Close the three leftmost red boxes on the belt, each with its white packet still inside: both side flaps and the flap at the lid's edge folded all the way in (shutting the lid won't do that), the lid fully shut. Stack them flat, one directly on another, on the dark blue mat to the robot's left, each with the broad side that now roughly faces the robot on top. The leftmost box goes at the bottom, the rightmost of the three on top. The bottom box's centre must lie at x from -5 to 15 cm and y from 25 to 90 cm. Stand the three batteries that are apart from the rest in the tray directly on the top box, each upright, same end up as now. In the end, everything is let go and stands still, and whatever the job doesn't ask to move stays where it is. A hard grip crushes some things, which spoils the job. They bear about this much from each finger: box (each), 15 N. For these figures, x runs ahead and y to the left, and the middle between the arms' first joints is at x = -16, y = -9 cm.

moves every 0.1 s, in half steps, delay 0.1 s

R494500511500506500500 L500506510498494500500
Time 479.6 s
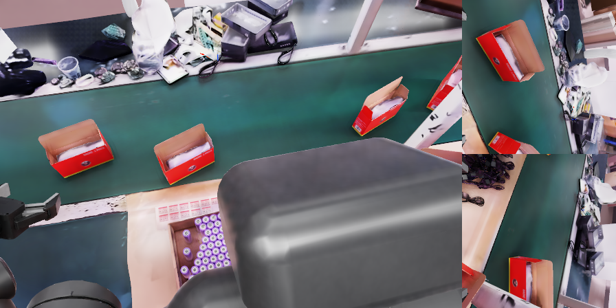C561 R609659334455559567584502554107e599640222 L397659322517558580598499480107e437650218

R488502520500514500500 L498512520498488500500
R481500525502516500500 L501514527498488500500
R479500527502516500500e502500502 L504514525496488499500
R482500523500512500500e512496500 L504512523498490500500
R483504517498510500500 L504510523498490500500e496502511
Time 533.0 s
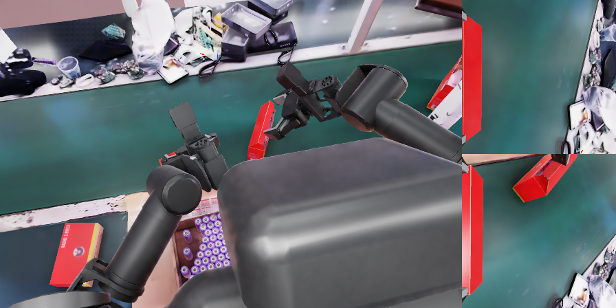C561 R519684383432571519528501596106e608628308 L466684362463571560585500552106e441653258

R474502509 L487504524
R474500508 L488502520
R476504508 L491506519
R474508508 L490510521
R477508506 L491506519
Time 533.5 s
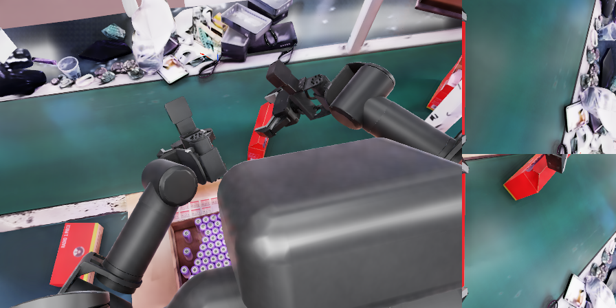C561 R514685385432571519528501596106e604629310 L463686366463571560585500552106e441652260

R491510503 L497510508
R506516499 L504516499
R511524496 L508524491
R515528495 L510524490
R513526494 L510524490
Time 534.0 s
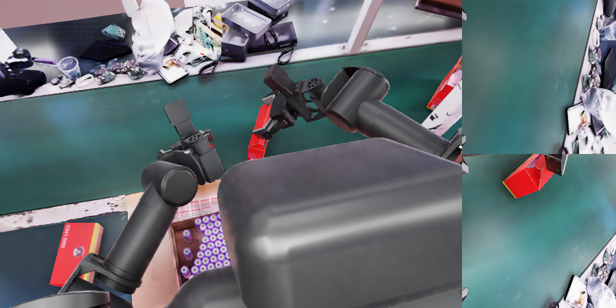C561 R514689385432570519528501596106e602631309 L462690367463571560585500552106e441653260

R511524494 L510522492
R509526496 L507522493
R507528495 L507522495
R503524496 L505520497
R497518495 L504518499
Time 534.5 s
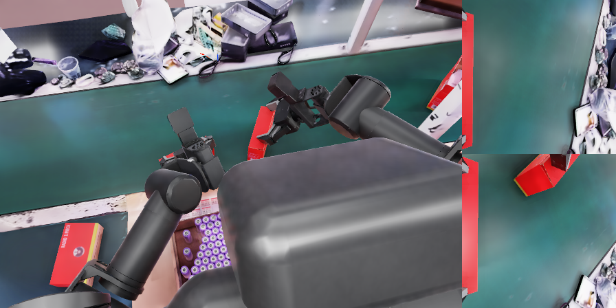C561 R516695385432571519528500596106e603632308 L463695365463571560585500552106e442653258

R496510497 L504510501
R496506497 L504506499
R497494495 L504494499
R499482496 L504482499
R498472498e505500497 L504472501
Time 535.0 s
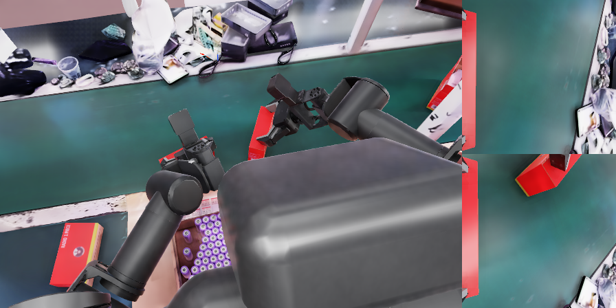C561 R516694384432571519528501596107e603632308 L464694365463571560585500552107e442653258

R500466502e505500497 L501466504
R496478501 L499478504
R505486497502506500500 L499490504498514502491
R518484493500512498500 L500496502493526503491
R516484493500508500500 L495492503497522504493
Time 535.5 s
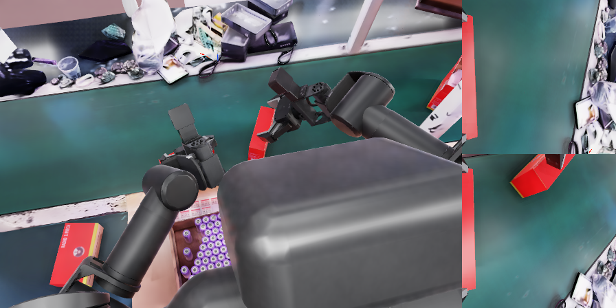C561 R518689383433571522532500595107e605632306 L464691365469573561590502544100e438652259

R516486493502508500500 L499490504498524502490
R522490492500510500500 L502494502494528501492
R520492491500508500500 L497492504495524503494
R520492491500510500500 L499492504496524501490
R523490488500510500500 L504494503494528501491
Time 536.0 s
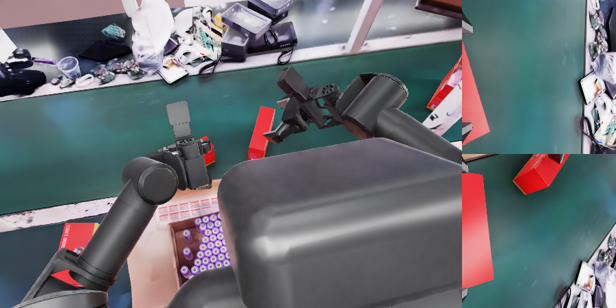C561 R522686382435571528539500592107e610632302 L465690365482575563597504522089e429648261

R520492491500508500500 L497492504495524503494
R522492492500510500500 L499492504495524503490
R522492490500512500500 L504494503493528503491
R520494491500508500500 L500494502496524501493
R520494489500508500500 L498496502496522501490
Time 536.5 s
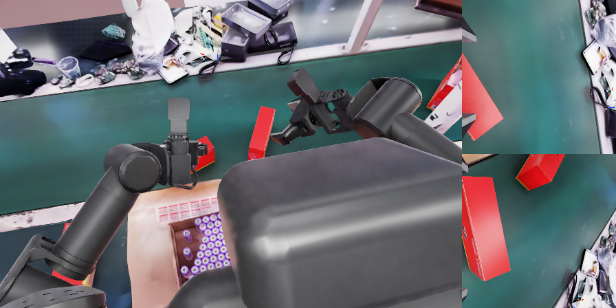C561 R527684380438571533547501588107e614632298 L466689365495578562600506500075e422643265

R526492491502510500500 L500498500493526503491
R522492490502508500500 L502496502495524503494
R522494490500510500500 L497496504495524503494
R522494490500512500500 L500498502493528503495
R520494491500510500500 L495496503495522503500
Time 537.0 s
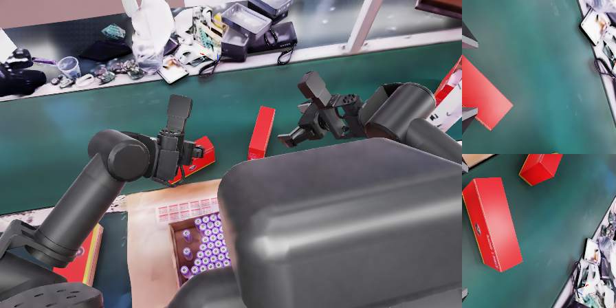C561 R534682377441571539555500583107e618632292 L467688364510582556596506474062e416636269

R520494489500508500500 L498496502495522503500
R524492490500510500500 L500500500493528503500
R522494492500510500500e504508476 L497498504495524503500
R522494490500508500500e502510476 L497496504495524503500
R522494490500510500500 L500498500495526503500
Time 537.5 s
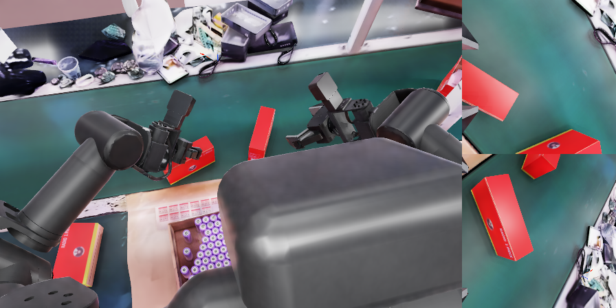C561 R539680375444571543562500579107e620633287 L468688363521585548588505452062e412629274

R520494491500510500500 L496498501495522505500
R516494491500508500500 L498498502495522503500
R518496491500508500500 L497496504495522503500
R518496493500508500500 L495498503497518504500
R516496493500506500500 L497498504498516502500
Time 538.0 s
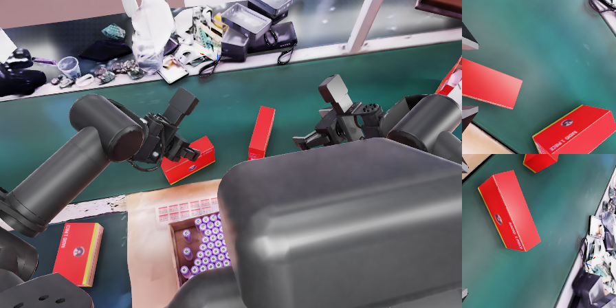C561 R544679373448571547567500574107e622634283 L468687363528587540577504437062e409622278

R511496494500506500500 L498498502498514502500
R513498494 L495498503497514504500
R511496494500504500500 L498498502498514502500
R511496496500506500500 L497498504498512502500
R509496496 L495498503498510502500
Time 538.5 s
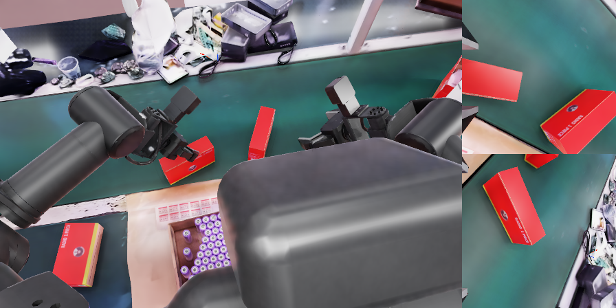C561 R548678371450571550571500570107e623634279 L468687362532589533568502427062e408618281

R507498495502504500500 L497498504500508502500
R505498497 L497500504500506502500
R504498499500502500500 L498500502498506502500
R504496499500504500500 L497498504498508502500
R505498497 L499498504500508500500
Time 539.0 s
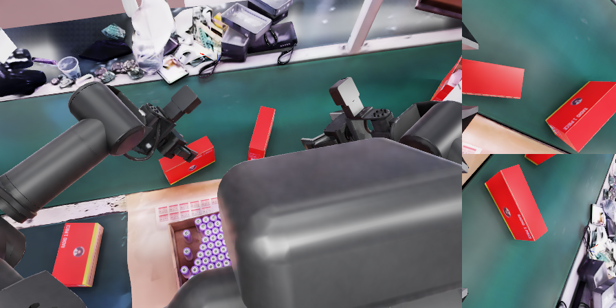C561 R550678371452571552573500568107e623634277 L468687362534590528563501422062e408615282

R503498496 L499498504500508500500
R507498497500504502500 L498500502500508502500
R507496497 L497498504500506502500
R505498497 L498498502498506502500
R505498497500502500500 L497498504498508502500
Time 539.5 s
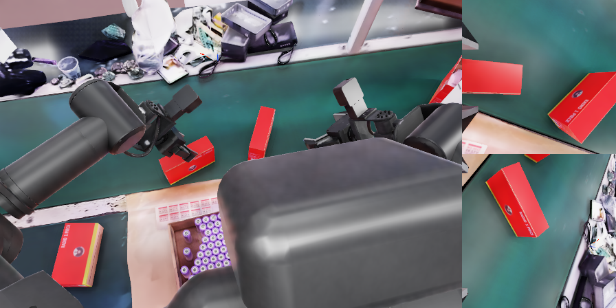C561 R551677370453571553575500566107e624634276 L468687362535590525557500418061e407613284

R507498497500504500500 L499498504500508502500
R507498497 L501500504500508500500
L502500502
hold
hold
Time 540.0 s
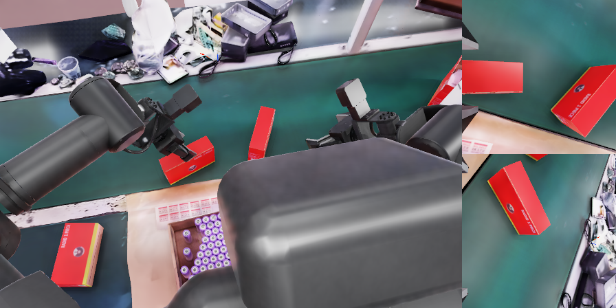C561 R552677369454571553576500565107e624634274 L468686362536590522552500415062e407612285

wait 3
L502518502
L504536501
L503544494498500502495
L501540496498500502495
L502536498500500500492
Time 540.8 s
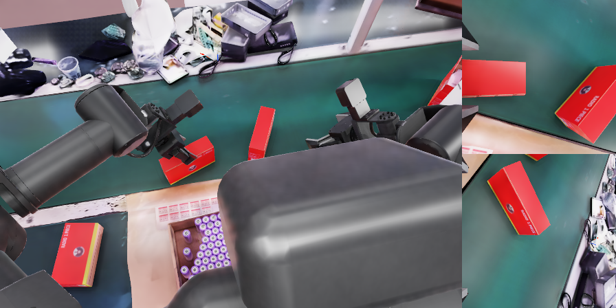C561 R552677369454571553576500565107e624634274 L468693363536591522552500415058e409614285

L502536498500500500494
L503524496500500500490
L503508496500500500490
L502502498500500500490
L500500500500500500490
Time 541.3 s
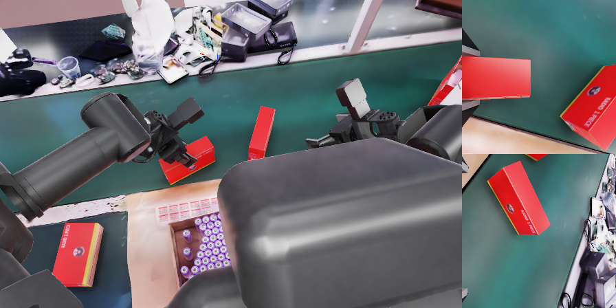C561 R552677369454571553576500565107e624634274 L468698363536591522552500415045e410616285

L500500500500500500490
L500500500500500500495
L500500500500500500495
L500496500500500500495
L500490500500500500505
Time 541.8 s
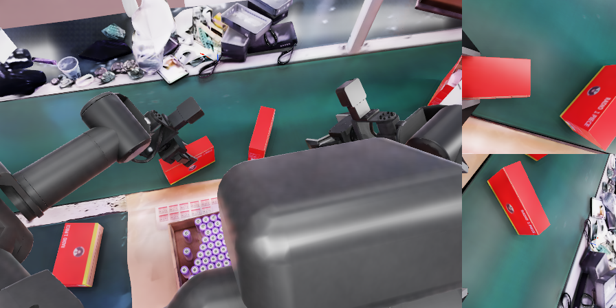C561 R552677369454571553576500565107e624634274 L468697363536591522552500415044e410616285

L502476500
L502464502
L498462502496488489500
L494466497489476480500
L488472498488472477500
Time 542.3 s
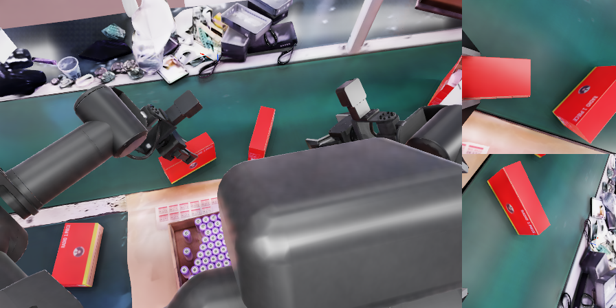C561 R552677369454571553576500565107e624634274 L468691361540589521559493419044e408615284

L490474498488472477500
L492484501494482487500
L494494501499494496500
hold
hold
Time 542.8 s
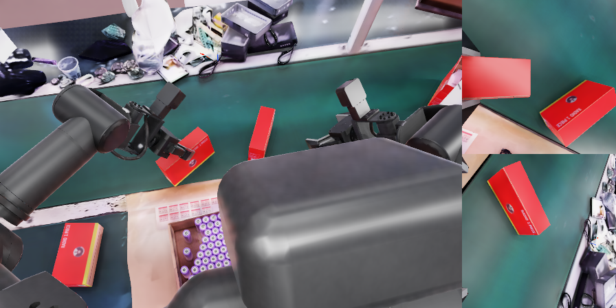C561 R552677369454571553576500565107e624634274 L467688361546586522567483428044e406616280

hold
L495496493499498496500e493498493
L479488470490492488500e477494471
L460476440481484480500e459486446
L448460419478478474500e447476423
L443446410479478472500e443466410
L445438409478480474500e449458411
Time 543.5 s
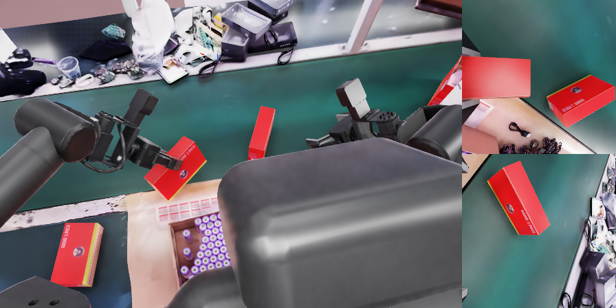C561 R552677369454571553576500565107e624634274 L458680345560578517570458442044e397611267

L456434419480482478500e459454421
L469442435485486483500e471458438
L481462460494492491500e483472460
L493486482e493488484
L503496496
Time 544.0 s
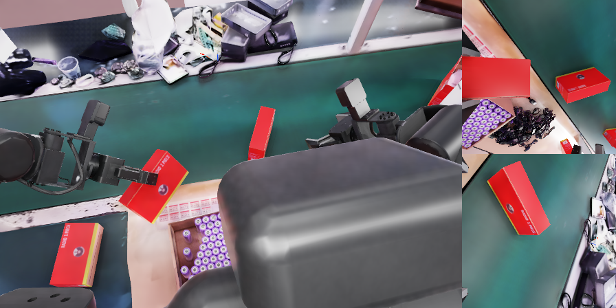C561 R552677369454571553576500565107e624634274 L451668331568572515569443455044e390603253

hold
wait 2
L499502496498500498500e500500498
L490512486494494491500e498498487
L476526473488486486500e495494471
L458540460485478481500e492488456
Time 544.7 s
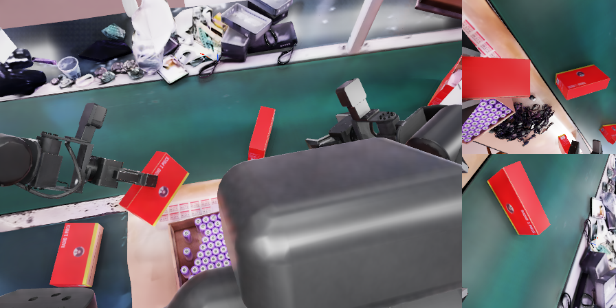C561 R552677369454571553576500565107e624634274 L450670329572568515567438460044e389601249

L446546450484472477500e491480448
L425550442484468479500e490470445
L410550435483466483500e491460450
L398546433486466487500e491452458
L391540429489468492500e494446468
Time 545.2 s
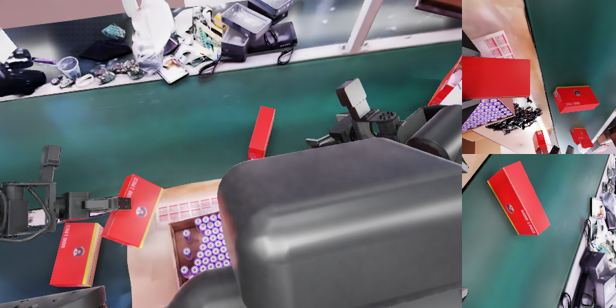C561 R552677369454571553576500565107e624634274 L434678317578556528561423483044e387595239

L389532429492472499500e496444479
L392522436493478503500e497444491
L405514442495484505500e497450506
L423510452497490506500e498458512
L444506463497494506500e500470512
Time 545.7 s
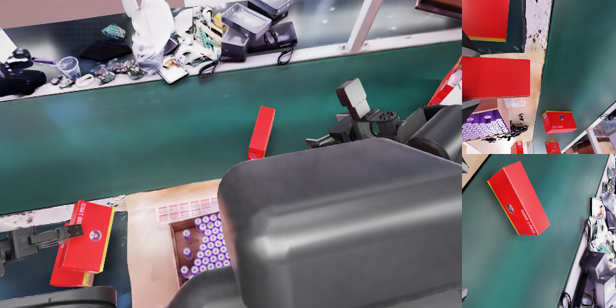C561 R552677369454571553576500565107e624634274 L408683303572556542562422498044e386583235

L465502477e501482508
L486502489e500492502
L494502497
hold
hold
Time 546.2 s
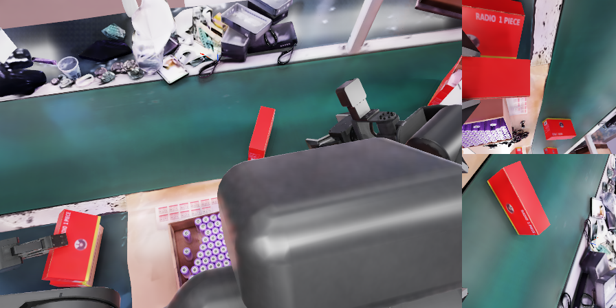C561 R552677369454571553576500565107e624634274 L402683300570558542564423501044e386579237

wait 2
L496508499
L494516501
L498518500
L500514500
L500508500
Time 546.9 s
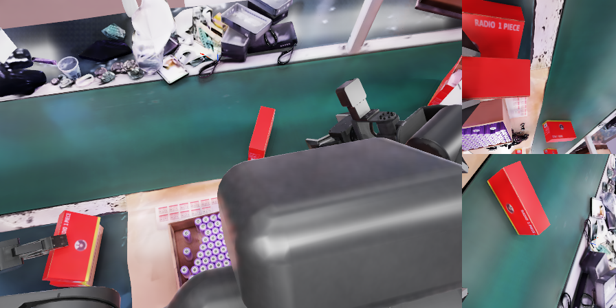C561 R552677369454571553576500565107e624634274 L402686300570558542564423500044e386582236

L500504500
L502508500500500502515
L504512501500500502515
L504514503500500500525
L499514504500500500517
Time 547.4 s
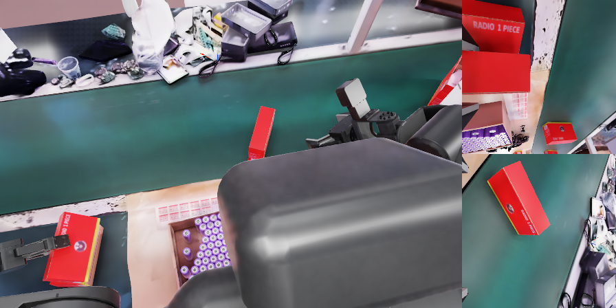C561 R552677369454571553576500565107e624634274 L402688300569558542564423500058e386585236

L497516506500500500523
L497516508500500500515
L491512504500500500509
L483508503
L475506504
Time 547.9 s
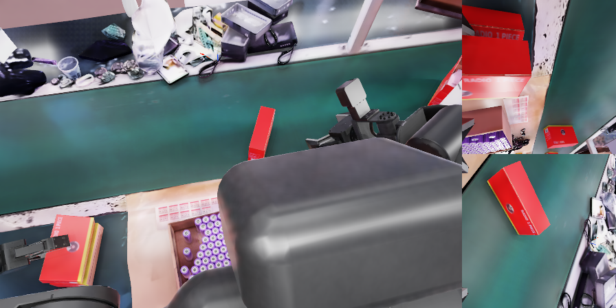C561 R552677369454571553576500565107e624634274 L400692300570558542564423500084e387590235

L471502503
L471490505502498500506
L471480505502498500506
L471460503500500502509
L471440505500500502506
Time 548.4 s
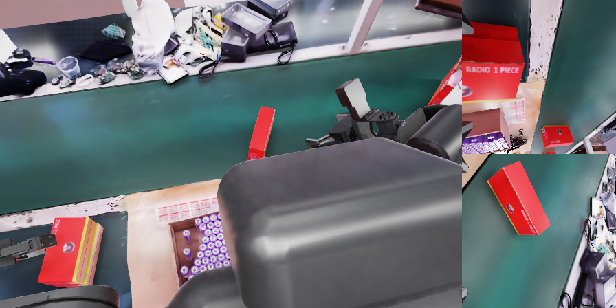C561 R552677369454571553576500565107e624634274 L393688301569558543564423500091e387590235

L484444499
L497462493
L507470495498502500495
L510472500498502500495
L506484501498500500490
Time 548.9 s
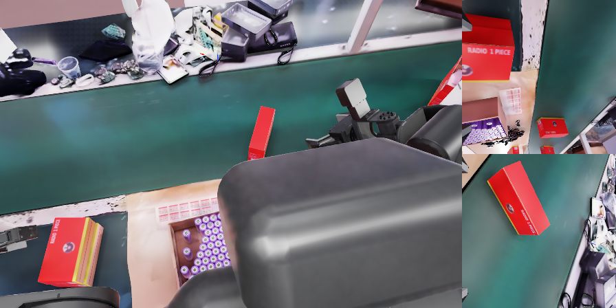C561 R552677369454571553576500565107e624634274 L392677302570558543564423500092e386579237

L502496500500500502490
L500502498500500502490
L500500498500500500490
L500500500500500500490
L500500500500500500490
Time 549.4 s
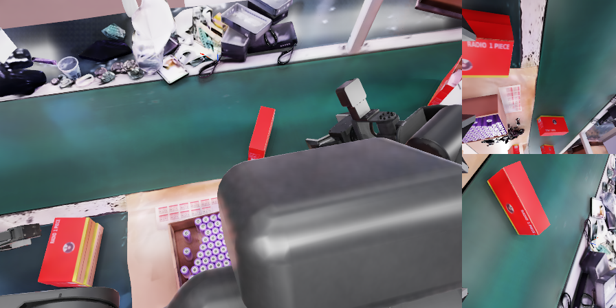C561 R552677369454571553576500565107e624634274 L393676302570558543564423500074e386577237

L500500500500500500490
L500500500500500500490
L500500500498500500493
L500502500
L498502500
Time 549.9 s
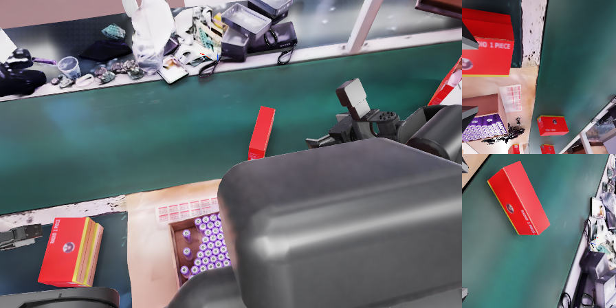C561 R552677369454571553576500565107e624634274 L393675302570558542564423500062e386577238

hold
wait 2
L493498505501500506500e500492502
L470494519500502520500e502476513
L443482545501504537500e504458525
L426468574505506552500e509442542
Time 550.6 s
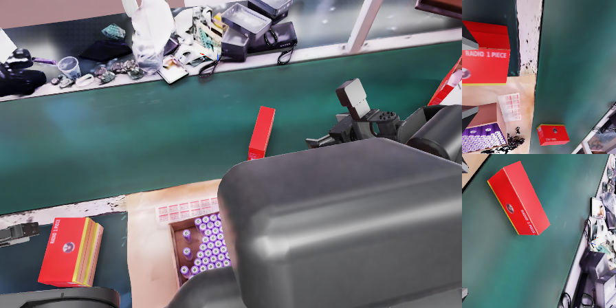C561 R552677369454571553576500565107e624634274 L388676305563565542572430500061e387574240

L425456600507510562500e514434557
L438448627508516567500e521434573
L464442654512520567500e529440589
L500442669515524562500e535450596
L542450670517526552500e541464599
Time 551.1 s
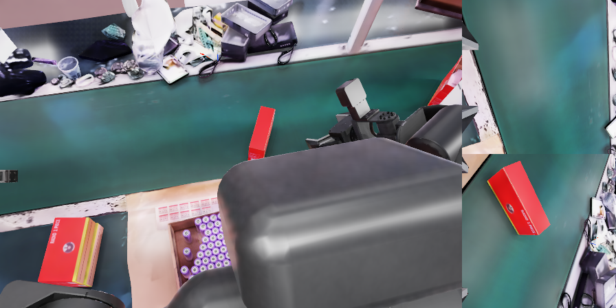C561 R552677369454571553576500565107e624634274 L371663336521587544598483487061e391559256

L572464662516524544500e542476593
L589478638515522531500e540488582
L587486605513518521500e533496563
L558496559508510512500e521498538
L531500522504506503500e509500516
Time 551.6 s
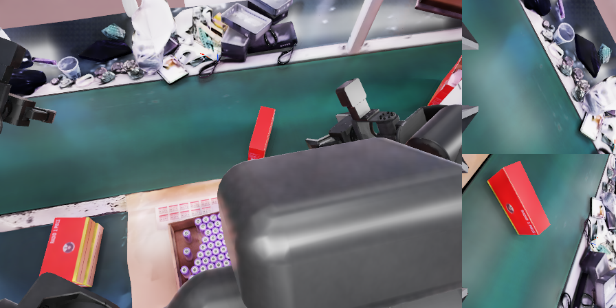C561 R552677369454571553576500565107e624634274 L386655370502584555594517471061e400554275

L509502504
hold
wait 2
L511502508500502502500e505500507
L533510532505506507500e514506525
L570520563510510510500e524518549
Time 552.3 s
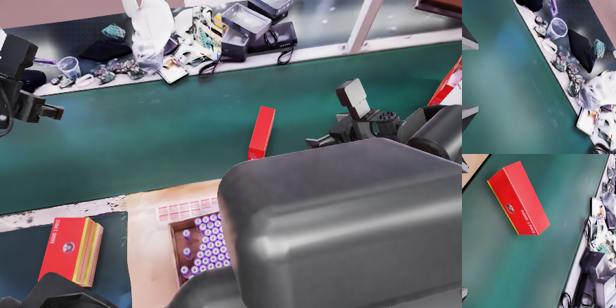C561 R552677369454571553576500565107e624634274 L389656373501583556593519469061e402555279

L617534584514516511500e537532568
L666550593519518508500e548548582
L715568590520520502500e561568590
L756582569520518491500e571588590
L787586542520514481500e581604582
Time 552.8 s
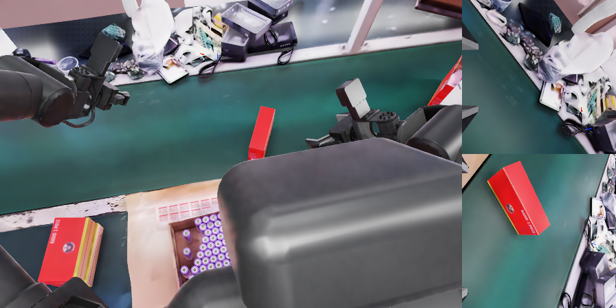C561 R552677369454571553576500565107e624634274 L427666395504572569587532462061e414567296

L797586507517508475500e587616569
L791574476512500468500e588620551
L767558453507494463500e586616532
L728542440501490462500e578606516
L682528440496486467500e568588504
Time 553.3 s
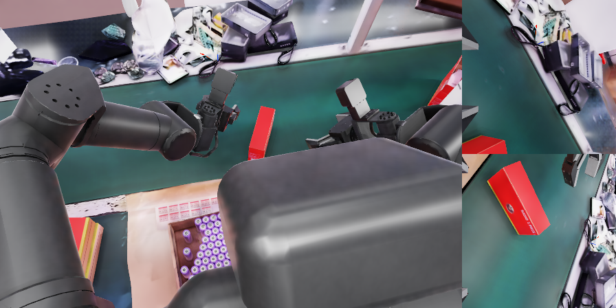C561 R552677369454571553576500565107e624634274 L502683392521558579593513466061e435594311

L632518447494488475500e551566499
L575508467495492483500e531540497
L526502489497496493500e511516498
L504498501
hold
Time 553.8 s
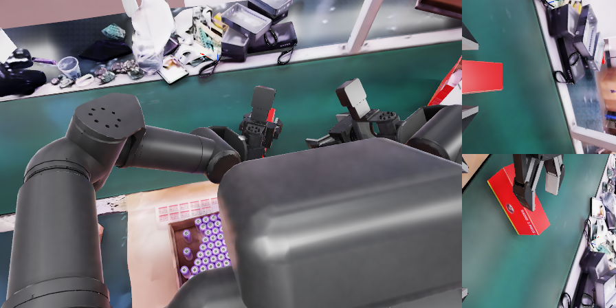C561 R552677369454571553576500565107e624634274 L520685385523557579596500472061e444606311

hold
hold
L500514498500498500500
L499528496500496500500
L501534496500498500495
L500532498500500500495
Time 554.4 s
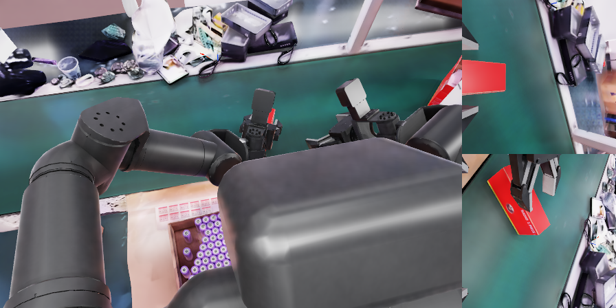C561 R552677369454571553576500565107e624634274 L520690385522557579596500473060e445609310

L500530498500500500492e501538484
L500532498500500500495e499540482
L494522499498496500490
L496506501500498500490
L500498502500500500490
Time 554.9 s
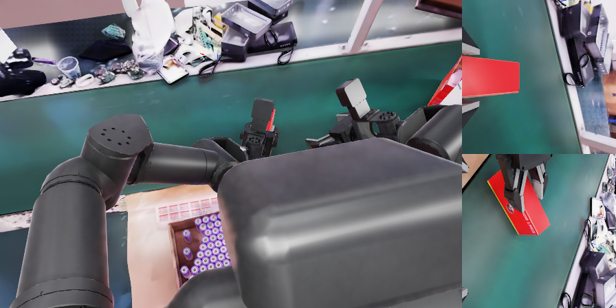C561 R552677369454571553576500565107e624634274 L520695384522557579596500474049e446615308

L500500500500500500490
L500500500500500500490
L500500500500500500495
L500500500500500500495
L500494500500500500495
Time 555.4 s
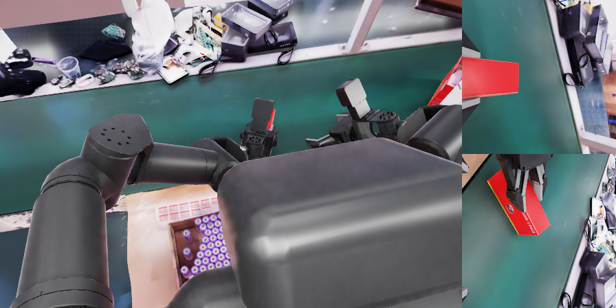C561 R552677369454571553576500565107e624634274 L520695385521557579596500474044e446615308

L500490500500500500505
L500476502
L497464504
L496460501499496484500e464504487
L494466499497492469500e454522475
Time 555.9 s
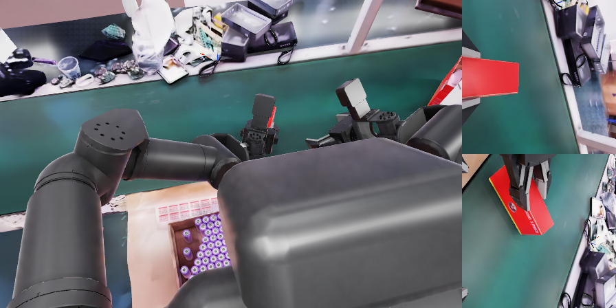C561 R552677369454571553576500565107e624634274 L520690384522557579596498474044e444613308

L489476494495488462500
L495476493495488462500
L497484495496492479500
L498494498499498494500
hold
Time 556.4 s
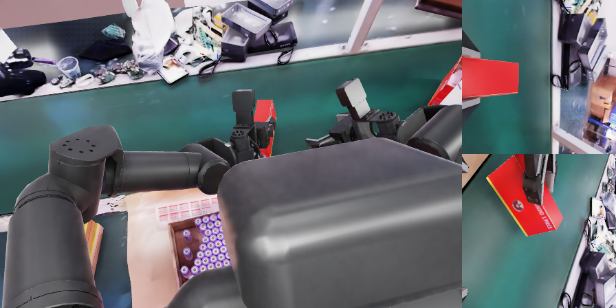C561 R552677369454571553576500565107e624634274 L518685383530554579595474482044e435617303

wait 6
L493500503e494498499
L468500508500500502500e480492496
L434500516499502506500e459482491
L398496522499502508500e438472483
L369490525496500509500e423462474
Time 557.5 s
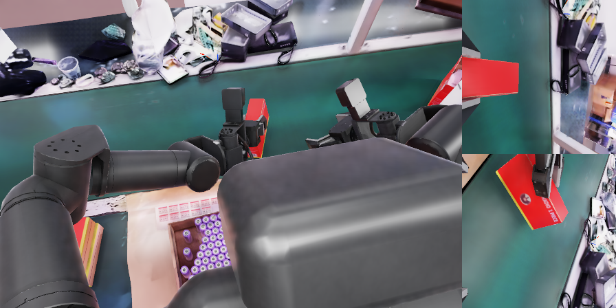C561 R552677369454571553576500565107e624634274 L510685385530554578595476480044e429615301

L346482521496500511500e413454464
L327474513494498509500e405448450
L313466501493498507500e402442435
L308458485493496505500e403440419
L306448469491494503500e410440404
